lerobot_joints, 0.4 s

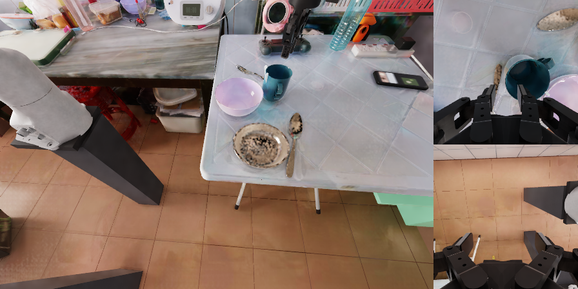R joints -1 -39 0 -154 1 112 46, 321 -252 299, -5 1 -100, -100 4 5, 85. L joints 13 41 7 -79 -7 117 7, 687 460 155, -3 -5 -100, -50 -86 6, 32. Camera 521 -70 441, -7 54 -84, 100 7 -3
{"right_j1.pos": -1.0, "right_j2.pos": -39.4, "right_j3.pos": 0.4, "right_j4.pos": -154.3, "right_j5.pos": 1.0, "right_j6.pos": 112.0, "right_j7.pos": 46.0, "right_grip.pos": 100, "left_j1.pos": 13.0, "left_j2.pos": 41.0, "left_j3.pos": 6.5, "left_j4.pos": -79.4, "left_j5.pos": -7.2, "left_j6.pos": 117.4, "left_j7.pos": 6.6, "left_grip.pos": 37}

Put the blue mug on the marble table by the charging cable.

{"right_j1.pos": -1.0, "right_j2.pos": -39.4, "right_j3.pos": 0.4, "right_j4.pos": -154.3, "right_j5.pos": 1.0, "right_j6.pos": 112.0, "right_j7.pos": 46.0, "right_grip.pos": 100, "left_j1.pos": 12.9, "left_j2.pos": 43.1, "left_j3.pos": 6.2, "left_j4.pos": -80.6, "left_j5.pos": -7.5, "left_j6.pos": 121.0, "left_j7.pos": 6.7, "left_grip.pos": 38}
